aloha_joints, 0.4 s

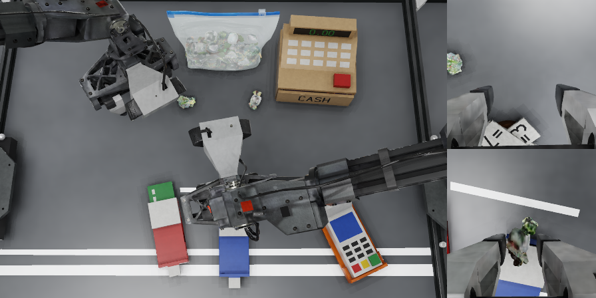R joints 7 26 3 -15 62 93, -19 -16 74, 23 7 -97, 22 -97 -2, 25. L joints 29 10 19 -10 65 90, 140 139 103, -17 0 -98, -54 84 9, 53. Camera -158 -16 826, 28 1 -96, 0 -100 -1
[0.505, 0.182, 0.331, -0.177, 1.142, 1.573, 0.82, 0.130, 0.453, 0.052, -0.262, 1.080, 1.621, 0.39]

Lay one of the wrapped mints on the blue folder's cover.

[0.409, 0.275, 0.196, -0.026, 1.152, 1.322, 0.82, 0.255, 0.499, -0.025, -0.248, 1.177, 1.836, 0.00]
